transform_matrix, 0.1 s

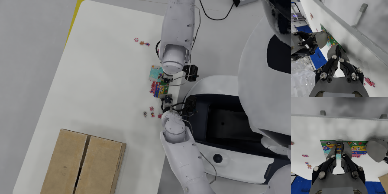R 266 -130 15, 1 -3 -100, 4 100 -3, 12. L 260 -45 11, 19 -75 -64, -15 62 -77, 0. Camera 310 204 968, 4 -23 -97, -99 -16 0
right matrix: -0.999 0.042 0.008 0.266 0.042 0.999 -0.026 -0.130 -0.009 -0.026 -1.000 0.015; gripper: 0.012
left matrix: -0.970 -0.149 0.190 0.260 -0.241 0.621 -0.746 -0.045 -0.007 -0.769 -0.639 0.011; gripper: 0.000

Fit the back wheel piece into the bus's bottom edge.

right gripper: 0.026
left matrix: -0.970 -0.156 0.188 0.258 -0.244 0.631 -0.736 -0.041 -0.003 -0.760 -0.650 0.006
